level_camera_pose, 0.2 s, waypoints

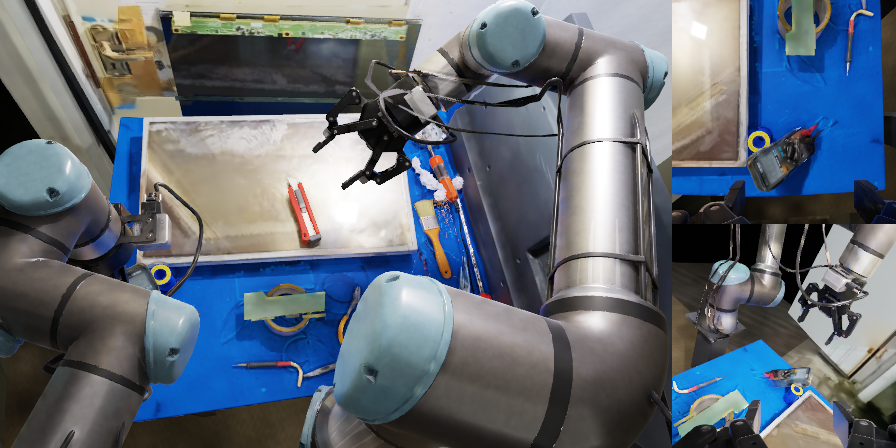R 61 645 374, -73 53 -44, -67 -40 63, 64. L -234 743 227, -1 100 0, 11 0 -99, 87. Camera 975, 9 91 40, 99 -10 0
R515661343427553456433460563064 L442686307499600500511500401087

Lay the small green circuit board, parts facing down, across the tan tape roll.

done
